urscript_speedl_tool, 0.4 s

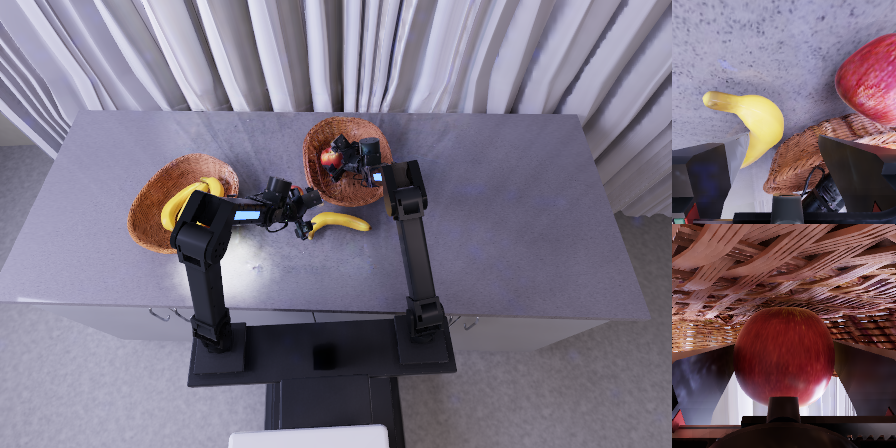R -37 1014 791, -72 44 54, -61 -1 -79, 73. L -104 989 565, 48 79 39, -37 -22 90, 65. Camera 1052, -2 88 47, 100 2 0

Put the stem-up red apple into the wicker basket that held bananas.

speedl(in_tool([-0.009, -0.001, 0.000, 0.00, -0.04, -0.02]), a=5) # right
rq_move(143) # right
speedl(in_tool([0.001, -0.001, 0.001, 0.00, 0.00, 0.00]), a=5) # left
rq_move(55) # left
